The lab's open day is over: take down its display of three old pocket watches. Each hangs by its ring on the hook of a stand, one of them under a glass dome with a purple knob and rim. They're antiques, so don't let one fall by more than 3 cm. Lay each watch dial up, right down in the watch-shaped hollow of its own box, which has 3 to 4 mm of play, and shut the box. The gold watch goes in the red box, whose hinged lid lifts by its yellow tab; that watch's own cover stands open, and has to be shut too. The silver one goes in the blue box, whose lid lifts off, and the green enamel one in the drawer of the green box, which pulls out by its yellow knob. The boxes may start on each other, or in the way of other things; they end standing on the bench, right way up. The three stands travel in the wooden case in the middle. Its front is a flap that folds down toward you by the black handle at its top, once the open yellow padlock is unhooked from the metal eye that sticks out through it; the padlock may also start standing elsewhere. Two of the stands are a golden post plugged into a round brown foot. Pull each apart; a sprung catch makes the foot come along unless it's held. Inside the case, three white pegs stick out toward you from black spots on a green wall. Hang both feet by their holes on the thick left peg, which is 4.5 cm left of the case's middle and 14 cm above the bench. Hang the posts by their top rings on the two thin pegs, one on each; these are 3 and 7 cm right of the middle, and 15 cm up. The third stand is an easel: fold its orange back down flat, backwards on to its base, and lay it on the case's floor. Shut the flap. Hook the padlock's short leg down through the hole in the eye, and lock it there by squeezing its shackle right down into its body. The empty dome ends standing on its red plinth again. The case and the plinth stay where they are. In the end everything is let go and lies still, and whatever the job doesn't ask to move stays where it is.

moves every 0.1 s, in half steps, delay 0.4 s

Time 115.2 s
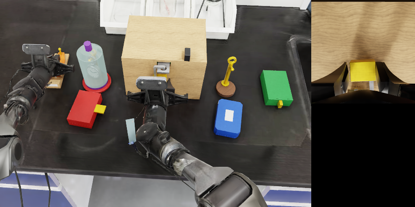C556 R508674396508522597400500508039 L420690434507540591400501507000

R500452498
R500454500
R500462500
R498470500
R498476500
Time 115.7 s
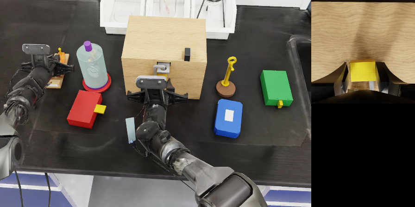C556 R508673395508524597400501508039 L420690434507540591400501507000

R498478500
R498476500
R498478500
R498484500
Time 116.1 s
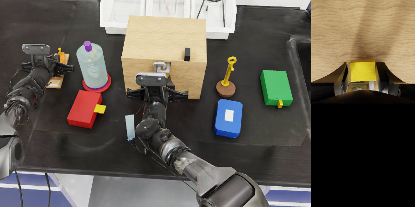C556 R508671395508524597400501508039 L420690434507540591400501507000

R498494500
hold
hold
hold
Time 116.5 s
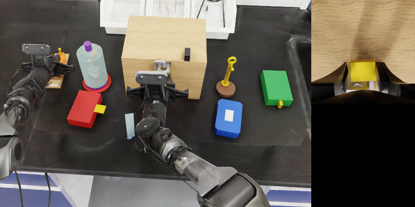C556 R508669396508523597400500508039 L420690434507540591400501507000

R500500500
R500498500
R500498494
R499498490
R499500484
R499504482
R496506480
R498506480
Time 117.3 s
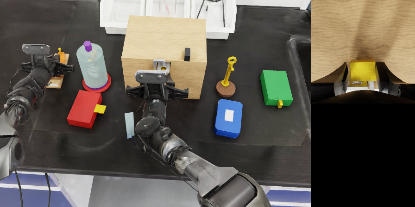C556 R508667396508522597400500508039 L420690434507540591400501507000

R498504480
R500502480
R502502474
R503504466
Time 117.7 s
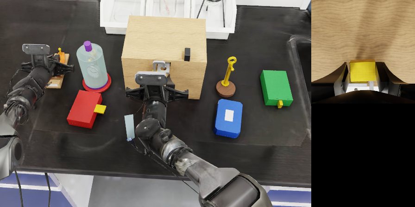C556 R507667393507523597400500507039 L420690434507540591400501507000

R503504460
R503504458
R529502458501504492490
R559500457501504486490
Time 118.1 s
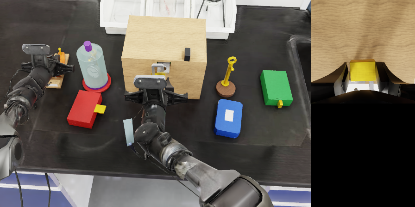C556 R507667390506523597400500506039 L420690434507540591400501507000

R583498457499504482490
R572498470501506484490
R579500478503506486490
R585502479503508486490
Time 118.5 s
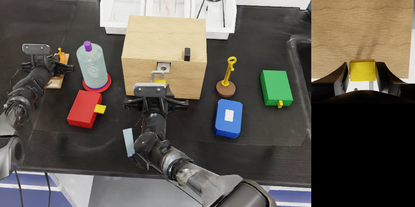C556 R509667382506524597400502505039 L420690434507540591400501507000

R599506478503508486490
R583506484505508488490
R584502498509508491490
R587500509513508493490
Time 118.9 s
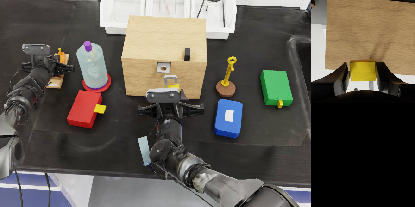C556 R519665378506524597401510504039 L420690434507540591400501507000

R600498516516508495490
R585500515516508497490
R586502519516506501490
R586502523518504503490
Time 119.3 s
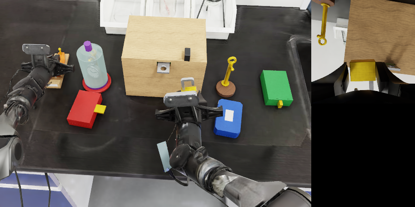C556 R530663376507522597401514504039 L420690434507540591400501507000

R596502529520502504490
R582502522518504505490
R582512518517498507490
R583526514513494511490
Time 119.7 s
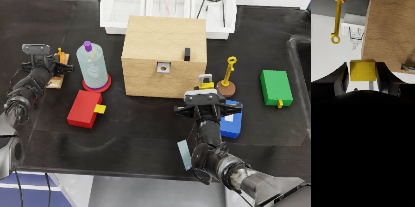C556 R542663380506516598401514504039 L420690434507540591400501507000

R595534515511490515490
R577530512511494513490
R573536504505494518490
R572544500502492522490
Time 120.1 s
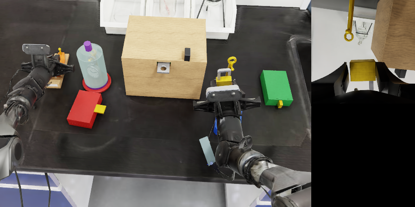C556 R553661383503510599401512502039 L420690434507540591400501507000

R582552498498488526490
R572546498500492524490
R571544505498496520490
R571542511497500518490
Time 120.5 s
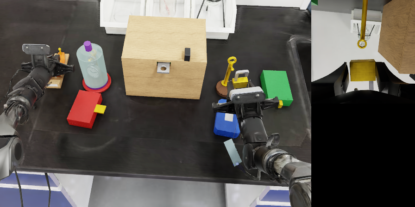C556 R565666385494510599400505493039 L420690434507540591400501507000

R582544518495502518490
R570534519497504518490
R569526531499512514490
R570518545501518508490
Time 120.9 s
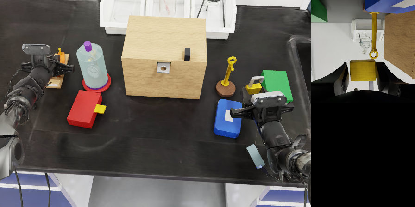C556 R576673385487515598401498487039 L420690434507540591400501507000

R579514558500522504490
R568512545502520506490
R572512545502522504490
R570510547502522504490
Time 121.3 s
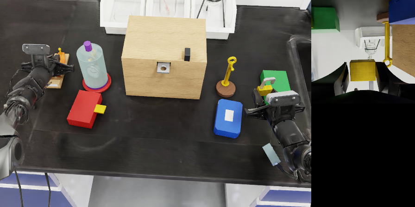C556 R585677389487519597401496487039 L420690434507540591400501507000

R572508551502522504490
R570504545504522506490
R552516530507518508490
R535524517509516509490
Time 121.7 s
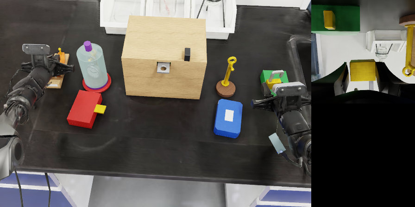C556 R594679397494523597400501494039 L420690434507540591400501507000

R525528510509512511490
R521522508511510511490
R517508509513510513490
R515494509515510513490
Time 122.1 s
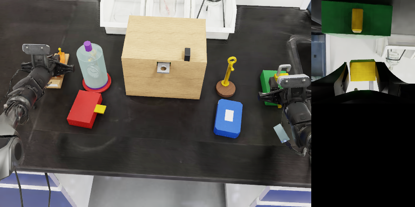C556 R601682402501525597400505500039 L420690434507540591400501507000

R515484507515510513490
R513480507515508511490
R513480507515508511490
R513488507515508511490
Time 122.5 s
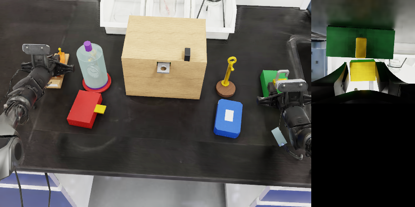C556 R602688402502528596400505500039 L420690434507540591400501507000

R511494507515506511490
R508500503511506507490
R508504501508504505490
R508506501506504506490
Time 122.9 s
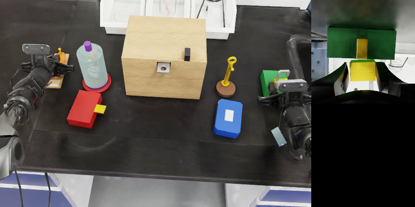C556 R602687402503526597400503502039 L420690434507540591400501507000

R506502502506504506490
R506498502506504506490
R508494503508504505490
R508494503508504505490
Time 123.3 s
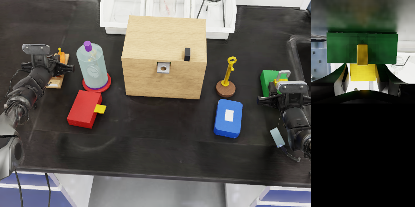C556 R603689402503524597400502503039 L420690434507540591400501507000

R508492501506504506490
R508492501506504506490
R506494502504504504490
R504496500
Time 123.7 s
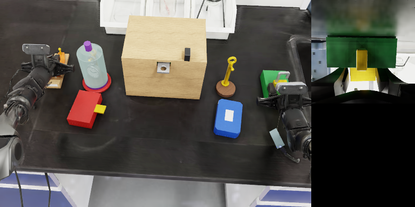C556 R602690403503524597400501503039 L420690434507540591400501507000

R504498500
hold
hold
hold
